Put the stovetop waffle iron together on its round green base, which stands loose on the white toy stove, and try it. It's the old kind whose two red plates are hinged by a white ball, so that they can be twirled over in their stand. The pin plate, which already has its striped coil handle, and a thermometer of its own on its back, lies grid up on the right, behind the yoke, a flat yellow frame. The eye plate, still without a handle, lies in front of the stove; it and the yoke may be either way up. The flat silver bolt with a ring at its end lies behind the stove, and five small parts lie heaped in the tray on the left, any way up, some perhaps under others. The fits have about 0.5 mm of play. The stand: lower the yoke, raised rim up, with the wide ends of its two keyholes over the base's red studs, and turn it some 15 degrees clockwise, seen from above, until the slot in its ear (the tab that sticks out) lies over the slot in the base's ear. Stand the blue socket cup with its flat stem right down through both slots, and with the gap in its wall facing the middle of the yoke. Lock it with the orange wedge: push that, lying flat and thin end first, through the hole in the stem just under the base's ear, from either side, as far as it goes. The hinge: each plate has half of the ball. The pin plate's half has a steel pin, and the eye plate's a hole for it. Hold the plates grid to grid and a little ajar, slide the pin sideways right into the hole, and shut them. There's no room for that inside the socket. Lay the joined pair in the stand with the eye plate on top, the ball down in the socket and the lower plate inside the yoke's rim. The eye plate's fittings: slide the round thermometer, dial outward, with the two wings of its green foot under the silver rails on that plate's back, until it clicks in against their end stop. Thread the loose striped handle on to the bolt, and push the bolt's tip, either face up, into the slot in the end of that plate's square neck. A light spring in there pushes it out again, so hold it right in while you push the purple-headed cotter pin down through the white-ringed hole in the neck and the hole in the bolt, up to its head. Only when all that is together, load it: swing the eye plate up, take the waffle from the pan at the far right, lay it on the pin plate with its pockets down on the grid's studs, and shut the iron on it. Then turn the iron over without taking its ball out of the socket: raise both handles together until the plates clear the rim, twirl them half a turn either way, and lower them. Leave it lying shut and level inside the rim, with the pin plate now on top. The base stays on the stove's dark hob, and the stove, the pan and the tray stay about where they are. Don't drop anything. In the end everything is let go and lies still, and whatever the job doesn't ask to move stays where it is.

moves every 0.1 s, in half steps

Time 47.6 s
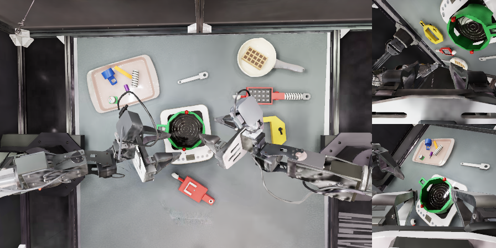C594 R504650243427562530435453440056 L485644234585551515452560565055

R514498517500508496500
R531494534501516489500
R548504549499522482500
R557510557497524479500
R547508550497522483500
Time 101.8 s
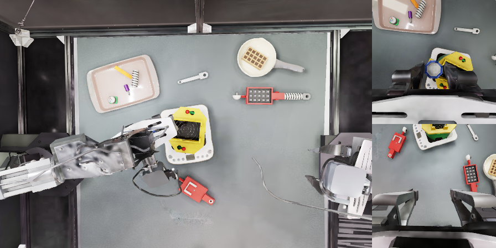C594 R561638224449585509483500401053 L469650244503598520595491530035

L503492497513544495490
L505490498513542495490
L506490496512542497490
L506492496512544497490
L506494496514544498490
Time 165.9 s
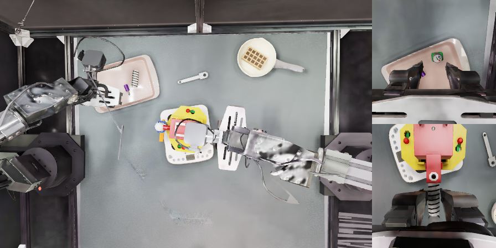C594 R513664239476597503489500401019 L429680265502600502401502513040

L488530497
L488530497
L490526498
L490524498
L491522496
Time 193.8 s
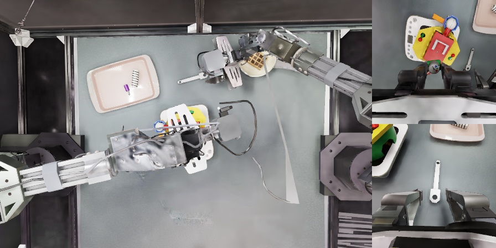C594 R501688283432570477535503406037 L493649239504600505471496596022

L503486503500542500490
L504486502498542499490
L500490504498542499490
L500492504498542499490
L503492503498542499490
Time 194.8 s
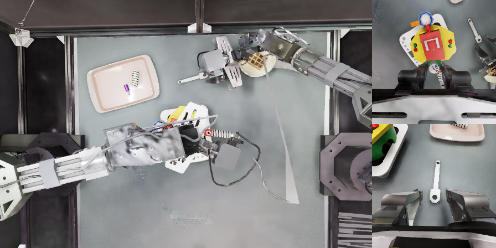C594 R501688283432570477535503406037 L494647239506600501539497592022

L503532503499534502490
L504546502498524504490
L501552503497516505490
L497552501497508507490
L497546501496502505490
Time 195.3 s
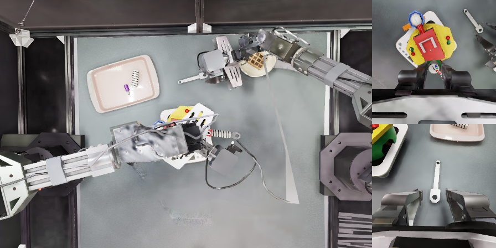C594 R501688283432570477535503406038 L495652239507600501552496585022

L496544500496500505490
L495540502
L496538498
L496538500
L496540500497500505490
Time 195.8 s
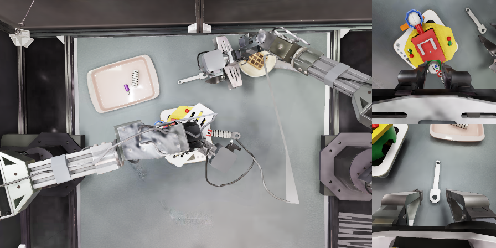C594 R501688283432570477535503406038 L495656239507600500552496585022

L494536499497500505490
L494528499497500505490
L494522499
L494522499496500505490
L494522499496500505490
L496520500
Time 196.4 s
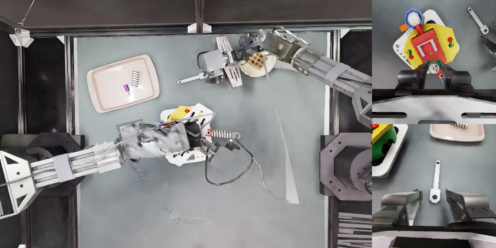C594 R501688283432570477535503406038 L495659239506600500552497585022

L496516498
L498508499
L498504499
hold
hold
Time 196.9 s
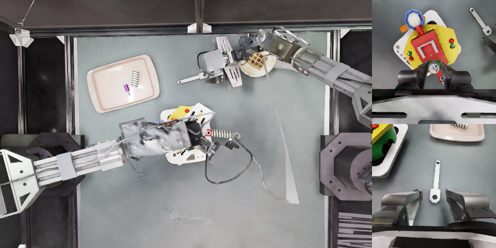C594 R501688283432570477535503406038 L494660239505600499552499585022

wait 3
L500504500502498501490
L502506496500494500490
L503508499500490500490
L502510496500490500490
L501512498500490500490
L503514495500492500490
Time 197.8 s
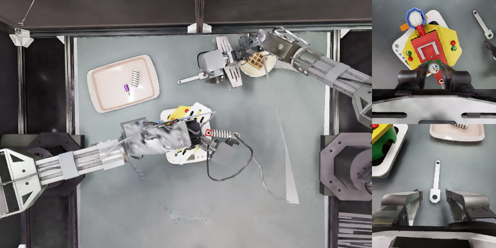C594 R501688283432570477535503406038 L494662239504600499547499588022

L502510496
L502504496
hold
L503500497
hold
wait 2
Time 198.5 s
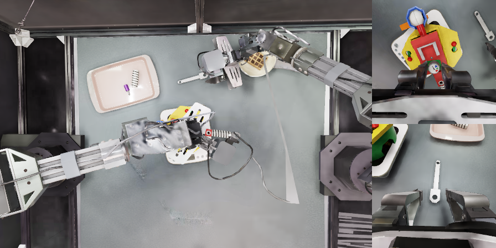C594 R501688283432570477535503406038 L494663239504600499545499589022

hold
L500502500
L501504498
L501506498503502499490
L502508496
L499508497
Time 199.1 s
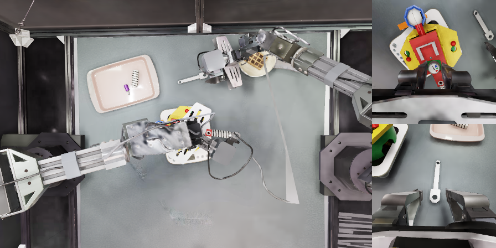C594 R501688283432570477535503406038 L495664240505600500546498589022

L499508497
L499506497
L500500500
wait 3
L496502498
L489502499
L489500499499494502490
L488500501499488502490
L488498501499480502490
